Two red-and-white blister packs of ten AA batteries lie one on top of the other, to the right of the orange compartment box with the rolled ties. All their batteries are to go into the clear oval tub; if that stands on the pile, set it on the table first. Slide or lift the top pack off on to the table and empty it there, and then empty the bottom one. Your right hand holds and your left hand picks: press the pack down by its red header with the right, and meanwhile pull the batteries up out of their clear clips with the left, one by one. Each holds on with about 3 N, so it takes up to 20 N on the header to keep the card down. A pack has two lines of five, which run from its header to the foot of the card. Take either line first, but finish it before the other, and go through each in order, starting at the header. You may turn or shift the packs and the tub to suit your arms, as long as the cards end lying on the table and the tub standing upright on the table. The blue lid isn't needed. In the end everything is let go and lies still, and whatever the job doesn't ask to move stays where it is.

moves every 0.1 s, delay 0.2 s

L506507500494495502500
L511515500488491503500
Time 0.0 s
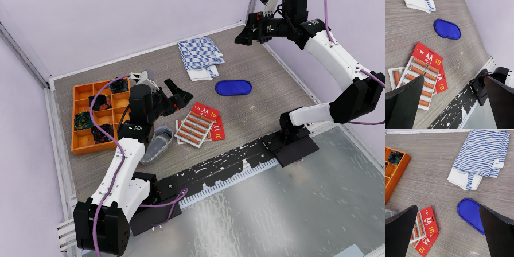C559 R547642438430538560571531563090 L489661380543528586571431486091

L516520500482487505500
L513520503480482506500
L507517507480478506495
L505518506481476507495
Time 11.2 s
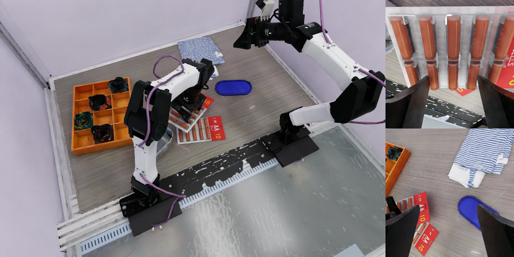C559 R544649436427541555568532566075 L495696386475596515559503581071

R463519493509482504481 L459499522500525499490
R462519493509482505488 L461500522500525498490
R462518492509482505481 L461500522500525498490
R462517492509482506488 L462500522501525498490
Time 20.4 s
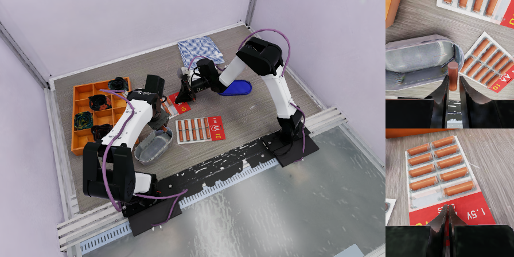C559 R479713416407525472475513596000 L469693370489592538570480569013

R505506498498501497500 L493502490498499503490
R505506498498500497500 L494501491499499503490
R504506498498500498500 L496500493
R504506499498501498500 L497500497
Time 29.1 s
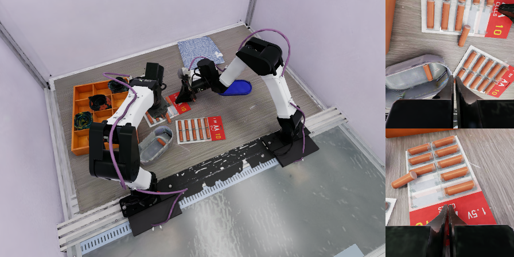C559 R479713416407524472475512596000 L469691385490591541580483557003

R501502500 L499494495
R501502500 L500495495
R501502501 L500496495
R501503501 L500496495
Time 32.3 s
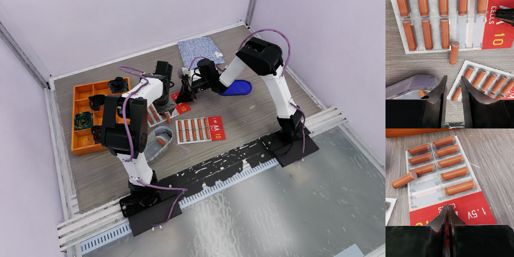C559 R479713416407524472475512596000 L473704392491594534588492546018

R501503500 L501501509501501503500
R501503500 L501500507501501503500
R501503500 L501501506500500503500
R501502500 L500502505
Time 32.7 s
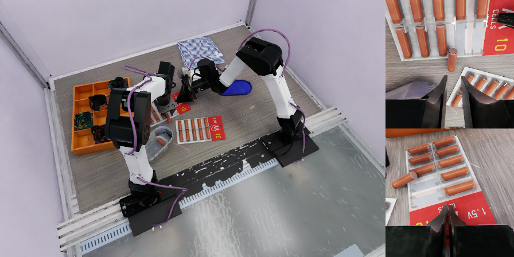C559 R479713416407524472475512596000 L473707393490594532589494545018

R501502501 L500503505499500503500
R502503501 L500499505
R501503501 L501497506
R501502500 L501494506502500502500
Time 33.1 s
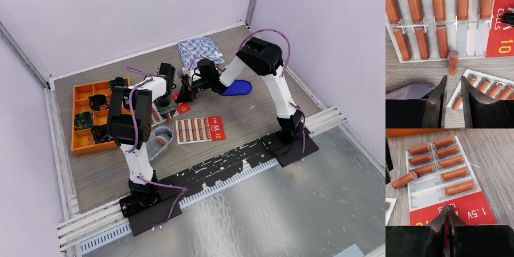C559 R479713416407524472475512596000 L473709393490595529589496545018

R501502500 L501493507503500502500
R501503500 L501493506503500502500
R501503501 L501493506503500502500
R501503500 L501493506502500502500
R501502500 L500494505
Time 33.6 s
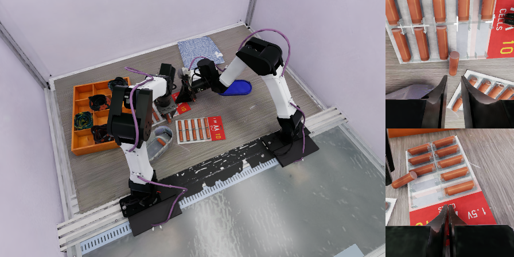C559 R479713416407524472475512596000 L473710393489595529589496545018

R501502500 L499496502
R501503501 L498500498
R501503501 L499502496
R501503501 L499502496
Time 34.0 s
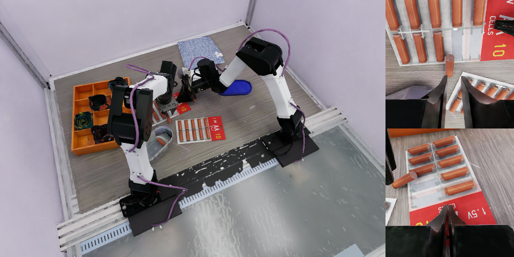C559 R479713416407524472475512596000 L473708395488594532589496545018

R501503500 L499502495
R501503500 L500502496
R501502500 L500502497
R501502501 L500502497
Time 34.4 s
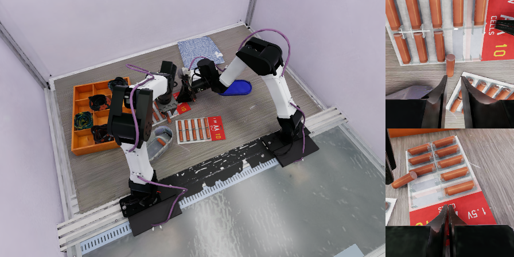C559 R479713416407524472475512596000 L473708395488594532589497545018

R501502500 L500501498
R501502501 L500501498
R501503501
R501503501
R501503500
R501503500 L500508498499502500510
R501503500 L501514497498503500510
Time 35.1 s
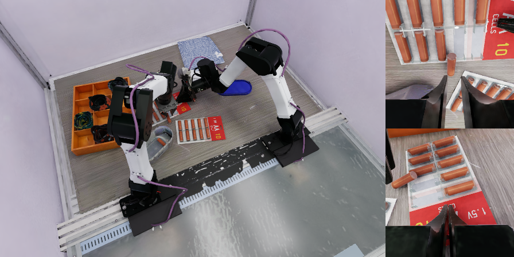C559 R479713416407524472475512596000 L473708395488594531589497545018

R501502501 L501517496497503500508
R501503500 L501519497497503500500
R501503500 L501518499497503500500
R501502500 L501518500497502500500
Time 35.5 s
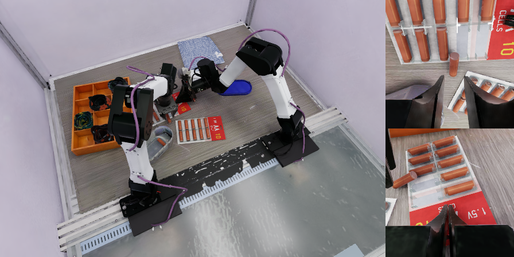C559 R479713416407524472475512596000 L473711393487595527590500545028

R501503501 L502516501497502500500
R501503501 L502515502
R501503500 L502509503500502499478
R501503500 L502504505501502499478
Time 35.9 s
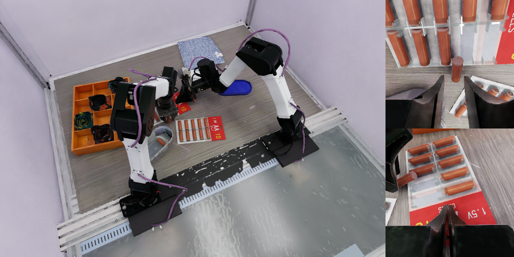C559 R479713416407524472475512596000 L473716391486596523590503544028

R501502500 L502502504502502499485
R501503501 L500502502501502500494
R501502501 L500503502501502500494
R501502501 L500502502501502500494
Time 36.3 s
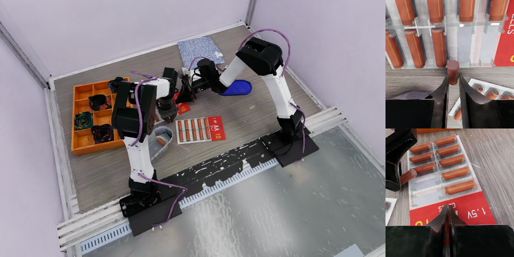C559 R479713415407524472474513596000 L473716392487596523590502544013

R501502501 L500490503504501499490
R501502501 L500477503507501499490
R501501501 L500465503510500498490
L501453504514500497490
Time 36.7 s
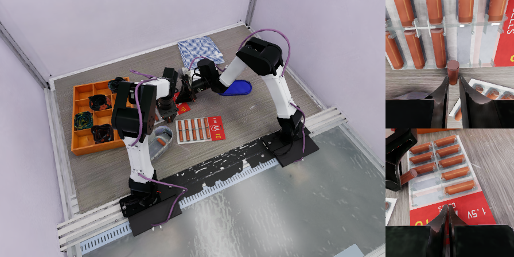C559 R479713415407524472474513596000 L473716392487596524590502543013

L498438498518498496490
L496432488519496495490
L491438471516491494490
L488446460513487493490
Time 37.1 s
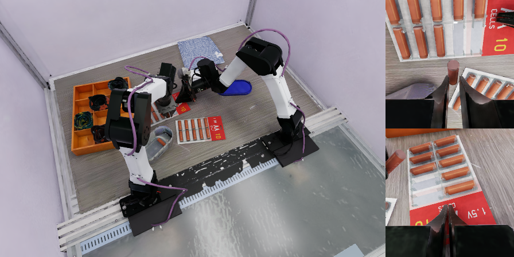C559 R479713415407524472474513596000 L473702392490592539590492542013

L486469452506484493490
L484487449500481494490
L483498449496480494490
L483502449495480494490
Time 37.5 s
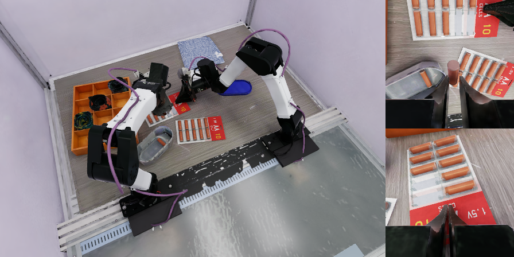C559 R479713415407524472474513596000 L470688381491586550585480548013

L482501450496479494490
L485508459494482496490
L488517467491486498490
L492529480487490500490
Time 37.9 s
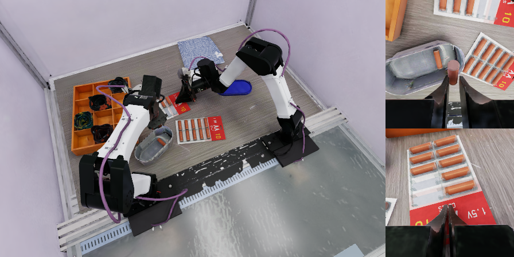C559 R479713415407524472474513596000 L466688367488588546576478562013

L494535488486493501490
L496535495486494501490
L497533499488495501490
L498530504490496501490
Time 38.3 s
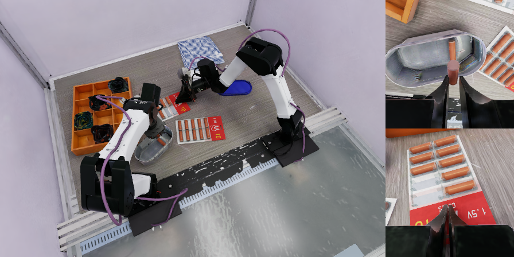C559 R479713415407524472474513596000 L465698361486594531573489568013

L498530505491496502490
L498523505493496501490
L498517505495496501490
L498507504498496501514
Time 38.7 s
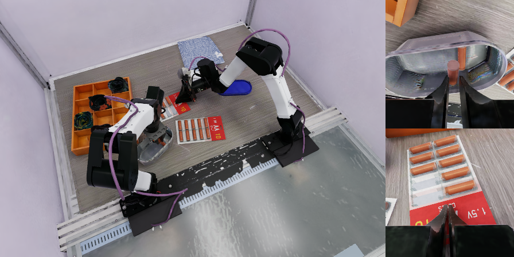C559 R479713415407524472474513596000 L465708360484597517572500569013

L498502504500496500510
L498499504501496500509
L498498504502496500500
L498498503502496500500
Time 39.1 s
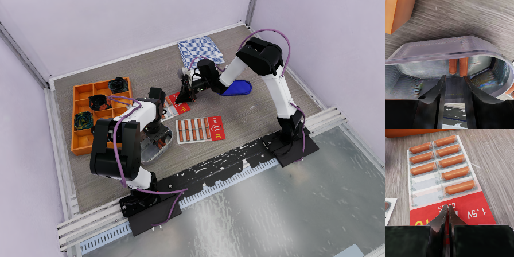C559 R479713415407524472474513596000 L465711361483597515572502569023

L498498503501496500500
L498479503509497499500
L499461503516498498500
L499447515521501498500
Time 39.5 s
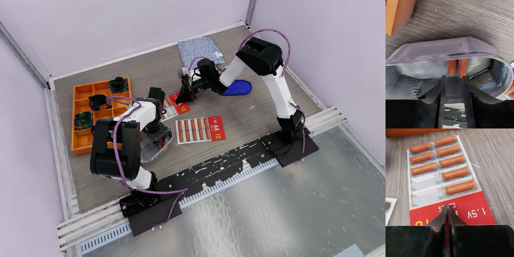C559 R479713415407524472474513596000 L465710361483597515571501571023

L499444523520504499500
L500459533513507501500
L500472540508510502500
L501481541506512503500
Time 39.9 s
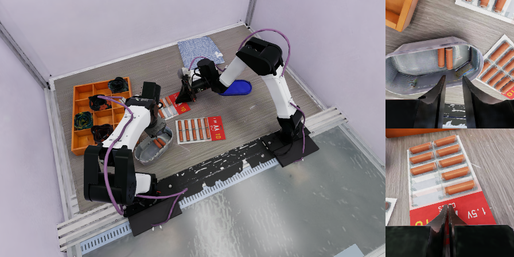C559 R479713415407524472474513596000 L465695368486592538570483569023

L501495544502512503500
L503504547500513502500
L504512549498513502500
L505517548497513501500
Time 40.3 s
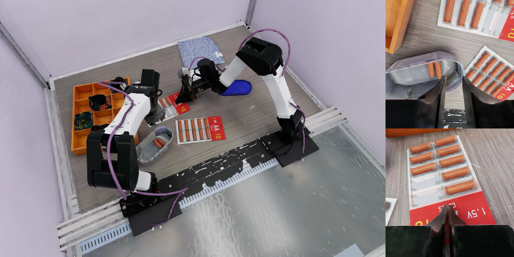C559 R479713415407524472474513596000 L464693379485591538576486564023

L506516548497513501500
L506514547498513501500
L505513543499512501500
L505511535499511500500
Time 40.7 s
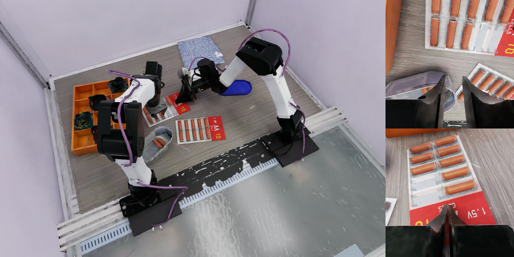C559 R479713415407524472474513596000 L464702391486594531581493558023

L504507529500509500500
L504504525500508499500
L504501520501507499500
L504502514500506499500
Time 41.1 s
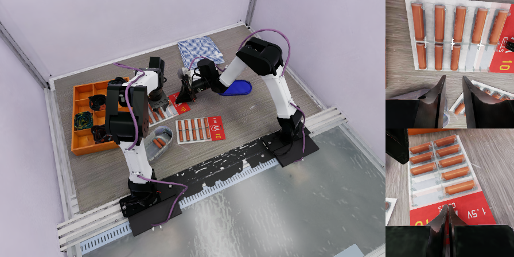C559 R479713415407524472474513596000 L464707399486595529585496553023

L504504508499505499500
L504505505499504499500
L504506504499504498500
L504505504499504498500
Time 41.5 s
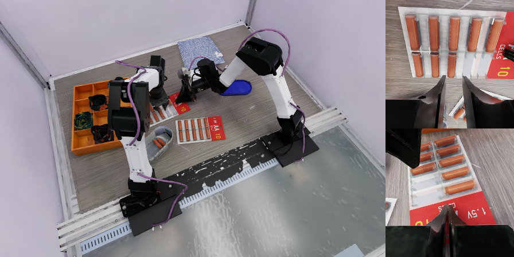C559 R479713415407524472474513596000 L464709401486595527586498552023

L504506504499504498500
L504504504499504498500
L504502505500504498500
L504498505501503498500
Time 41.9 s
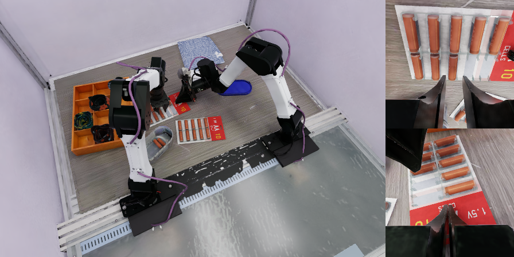C559 R479713415407524472474513596000 L464711400486596525586499551023

L504497506501503498500
L504497506501503498500
L503497506501503498500
L503497505501503499500
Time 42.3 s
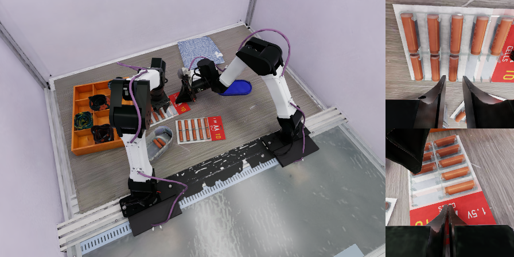C559 R479713415407524472474513596000 L465711400486596525586499551023

L502498503
hold
hold
hold
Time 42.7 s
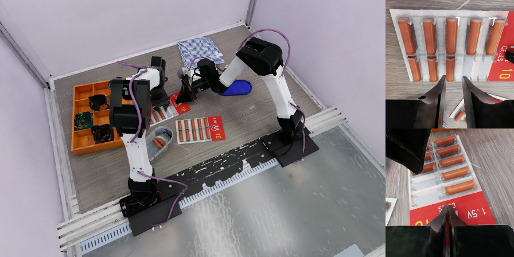C559 R479713415407524472474513596000 L465711402488596526587498549023

hold
R505510498498501496500 L499507498498501500500
R510519496496502492500 L498514496496502500500
R514528494493502489500 L498519495494502500500
R518537491491503486500 L498520494494501500500
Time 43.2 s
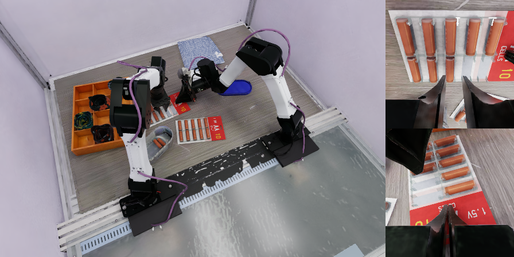C559 R479713415407524472474513596000 L465712401488596524588498548023

R523545489489503482500 L498516497496500500500
R527554486487504479500 L499510499
R527554486487504479500 L499507500499500500484
R526553485487504479500 L499507500499500500484
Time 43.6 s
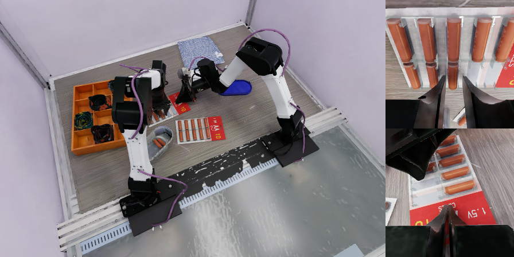C559 R479713415407524472475513596000 L465716400489597520588501547023

R526553485487504479500 L498507499499500501489
R526553486487504479500 L498507498499499501494
R527553487487504479500 L499507498499499501494
R527553487487504479500 L499507498499499501494
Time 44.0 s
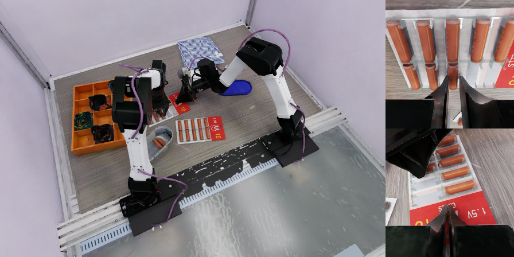C559 R479713415407524472475513596000 L465716400489597520589500546013

R527553486487504479500 L499498502501499501490
R526553485487504479500 L499488505503499500490
R526553485487503479500 L499476506506499500490
R527553486487504479500 L500465507509499500490
R527553487487504479500 L499454497513497499490
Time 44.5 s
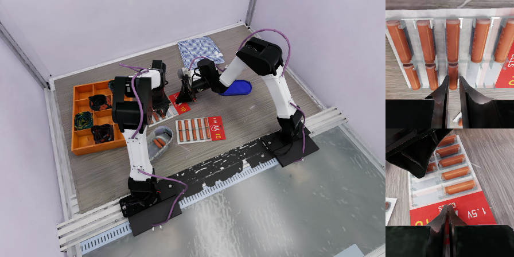C559 R479713415407524472475513596000 L465716400489597520589501546013

R527553486487504479500 L499443488516495499490
R526553486487504479500 L499437478518493498490
R526553485487503479500 L500452482514494498490
R526553486487504479500 L499465476511492498490
R527553486487504479500 L499476469508491498490
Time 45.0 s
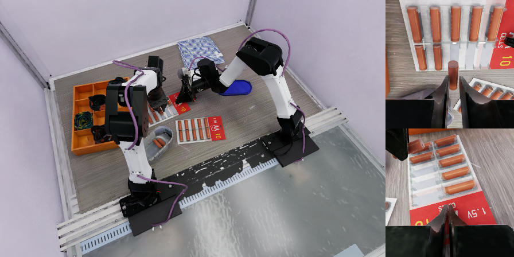C559 R479713415407524472475513596000 L464700397490593534587492548013

R527553486487504479500 L498477458508490498490
R527553486487504479500 L498474455508488497490
R526553486487504479500 L496477454507487498490
R526553486487504479500 L496488449503486498490
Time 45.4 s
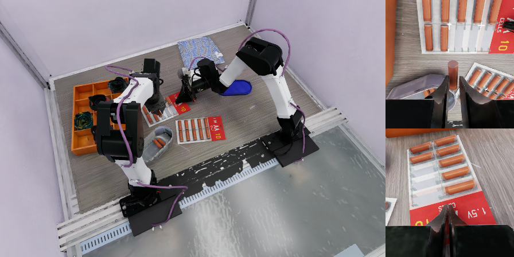C559 R479713415407524472475513596000 L464695388490591540584486553013

R526553486487504479500 L496498444499485498490
R527553486487504479500 L496502442498485497490
R527553486487504479500 L496508445497486498490
R527553486487504479500 L495514446496487499490
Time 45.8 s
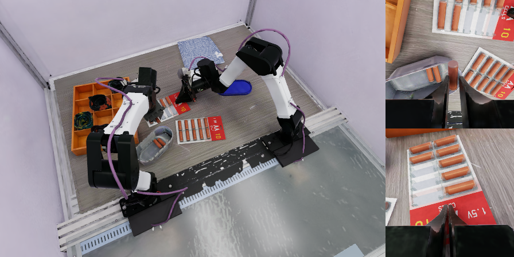C559 R479713415407524472475513596000 L464691375488590543577481561013

R526553486487504479500 L496529460489490501490
R526553486487504479500 L497541472483493502490
R527553486487504479500 L497549485480495503490
R527553486487504479500 L498553490478497504490
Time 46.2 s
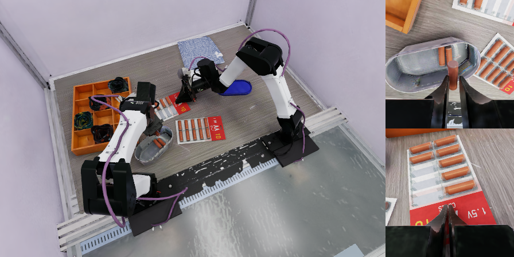C559 R479713415407524472475513596000 L463695364487592537571483568013

R527553486487504479500 L498539494485497503490
R526553486487504479500 L498521498493497503490
R526553486487504479500 L498506501500498502514
R526553486487504479500 L498501500501498502510
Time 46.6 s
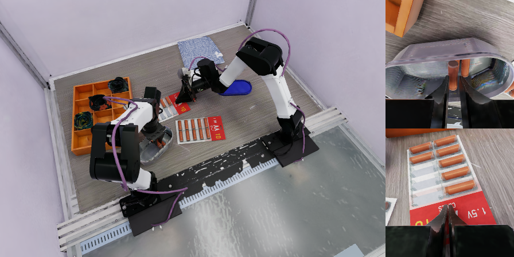C559 R479713415407524472475513596000 L463710361485598514571501570013

R527553486487504479500 L498500498501498502509
R527553486487504479500 L498500497500498502500
R527553486487504479500 L497500497500498502500
R526553486487504479500 L497500496500498502500
